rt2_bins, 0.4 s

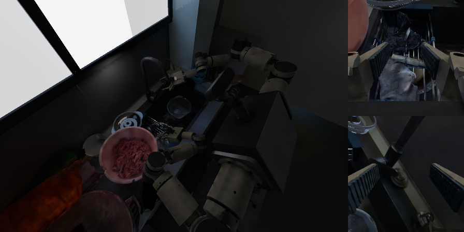R 653 -168 375, 74 47 -48, 67 -52 53, 66. L 439 110 277, 77 4 -64, 6 -100 0, 43. Camera 130 418 1132, 32 -45 -84, -82 -58 0

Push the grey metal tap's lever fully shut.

0 128 128 129 128 128 128 37 128 128 128 128 128 128 106
